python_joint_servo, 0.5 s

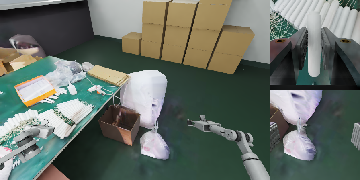R joints -97 96 111 -99 26 46 -12, 610 -413 25, 74 4 -67, 3 -100 -2, 81. L joints 80 79 -60 -104 14 83 -45, 508 512 99, 61 33 -72, 4 -92 -39, 16. Torso joints 180. Base. Camera 57 1 755, 77 0 -63, -1 -100 0
right.servo_j([-1.694, 1.677, 1.929, -1.734, 0.451, 0.798, -0.208])
right.gripper.move(0.081)
left.servo_j([1.393, 1.371, -1.053, -1.815, 0.250, 1.453, -0.782])
left.gripper.move(0.016)
torso.move(0.180)
base.move(0.000, 0.000, 0.000)

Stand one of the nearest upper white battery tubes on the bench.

left.servo_j([1.647, 1.448, -1.040, -1.719, 0.765, 1.118, -1.191])
left.gripper.move(0.012)
